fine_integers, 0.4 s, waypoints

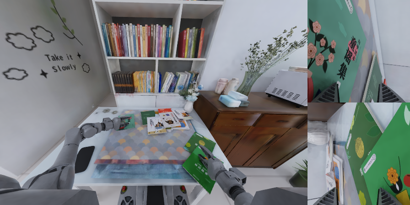R 218 -307 50, 92 2 -40, -40 0 -92, 58. L 525 251 44, 74 -54 -40, 32 -23 92, 58. Base. Camera -120 24 610, 87 -2 -49, -1 -100 2
21765,-30737,4966,-15092,14893,-9714,5782,52483,25138,4437,18063,9260,6009,5779,0,0,0

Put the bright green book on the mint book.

18332,-30554,4958,-15290,15015,-9688,5973,52414,28617,6012,18117,9244,6034,5907,-49,45,7
